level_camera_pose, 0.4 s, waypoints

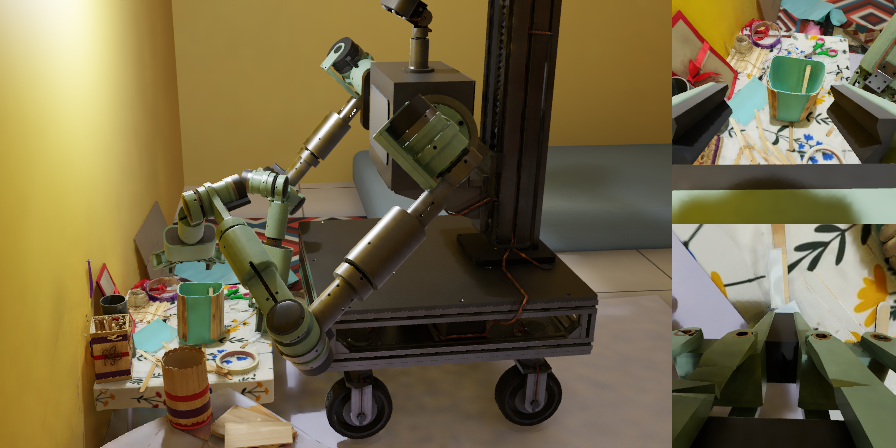R -173 858 1651, -15 96 -22, -83 0 55, 0. L -310 649 1517, -19 65 74, 97 1 24, 68. Base. Head 0 58. Camera 876, 0 34 94, 100 0 0
R457714663485596478417500555000 L422662629481565574597501524068 B500500500 E500500

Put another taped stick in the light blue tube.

R458712664484596479420499560000 L422662629481565574597501524070
